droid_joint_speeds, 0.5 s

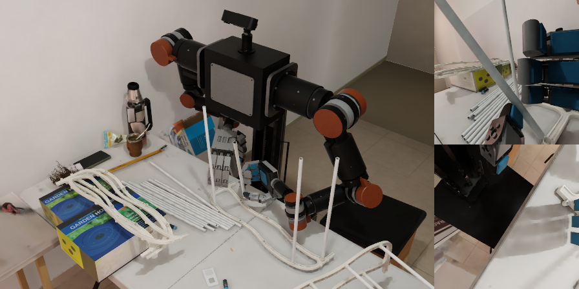R joints 83 -95 -17 77 -77 -76 -89, 43 -25 42, -23 -8 -97, -97 8 22, 142, tips -102 -34 149, -166 -203 125, -134 -219 125, -105 -236 124. L joints -85 -58 -65 100 -104 -89 0, 223 176 117, 83 -52 -19, -45 -84 31, 0, tips -98 74 130, -84 90 117, -48 87 88, -24 101 77. Camera 1417 1106 1380, -62 -55 -56, -67 75 0

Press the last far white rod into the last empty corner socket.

[0.00, 0.00, 0.00, 0.00, 0.00, 0.00, 0.00, 0.00, 0.000, 0.000, 0.000, 0.000, 0.000, 0.000, 0.000, 0.000, 0.000, 0.000, 0.000, 0.000, -0.20, -0.01, 0.20, 0.10, 0.44, -0.11, 0.19, 1.00, 0.000, 0.000, 0.000, 0.000, 0.000, 0.000, 0.000, 0.000, 0.000, 0.000, 0.000, 0.000]
